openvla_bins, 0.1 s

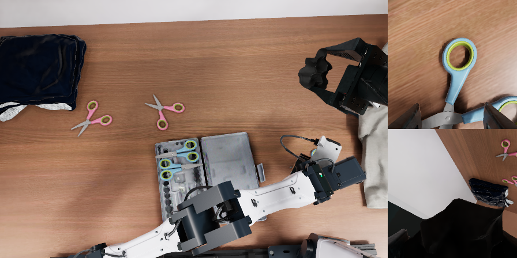R 233 -105 583, -54 -34 77, -38 92 14, 68. L 323 103 886, 28 -14 95, 90 39 -21, 49. Camera 896, 0 -36 -93

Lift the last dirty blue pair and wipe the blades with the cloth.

128 128 128 128 128 128 77 132 124 131 131 134 141 139
